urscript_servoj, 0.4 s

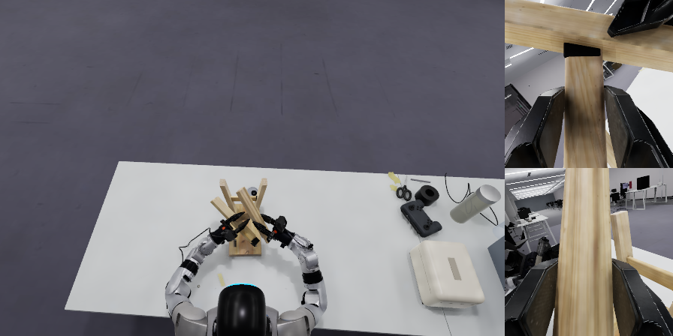R joints -28 -33 2 -8 55 36 32, 354 -43 240, 52 85 7, 84 -49 -22, 34. L joints -37 31 -40 27 -14 -44 -9, 371 4 222, 51 -79 33, -53 -60 -61, 28. Camera -97 -5 1207, 57 -1 -82, 2 -100 3
servoj([-0.4856, -0.5831, 0.0278, -0.1367, 0.9558, 0.6257, 0.5649]) # right
rq_move(153) # right
servoj([-0.6522, 0.5397, -0.6959, 0.4629, -0.2377, -0.7606, -0.1616]) # left
rq_move(171) # left

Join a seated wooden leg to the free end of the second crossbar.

servoj([-0.4886, -0.5894, 0.0287, -0.1438, 0.9654, 0.6397, 0.5566]) # right
rq_move(255) # right
servoj([-0.6565, 0.5315, -0.6957, 0.4607, -0.2384, -0.7744, -0.1601]) # left
rq_move(255) # left
